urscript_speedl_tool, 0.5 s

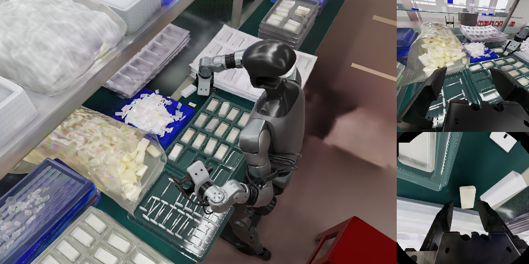R 27 1040 1037, -3 97 24, -99 -6 11, 43. L -43 893 522, -59 25 77, 79 -5 62, 82. Camera 1070, 0 80 60, 100 0 0

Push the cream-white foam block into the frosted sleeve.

speedl(in_tool([0.001, 0.001, 0.024, 0.00, -0.01, 0.01]), a=5) # right
rq_move(118) # right
speedl(in_tool([0.000, 0.000, 0.000, 0.00, 0.00, 0.00]), a=5) # left
rq_move(0) # left
